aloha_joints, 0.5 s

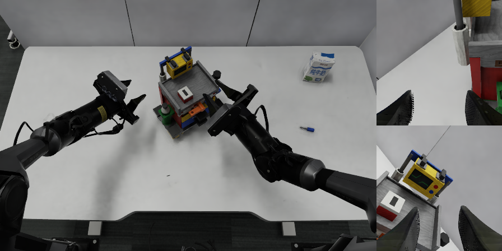R joints 42 89 -39 13 -41 -51, 358 -38 246, 83 55 -11, 49 -61 63, 37. L joints -6 94 -42 57 -31 -19, 408 169 163, 72 -51 -46, -66 -71 -24, 48. Camera -14 16 840, 43 1 -90, 2 -100 0
[-0.109, 1.632, -0.734, 0.995, -0.544, -0.337, 0.48, 0.735, 1.555, -0.685, 0.232, -0.711, -0.896, 0.37]

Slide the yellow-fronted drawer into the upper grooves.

[-0.113, 1.702, -0.659, 1.185, -0.734, -0.496, 0.49, 0.750, 1.563, -0.566, 0.216, -0.870, -1.154, 0.36]
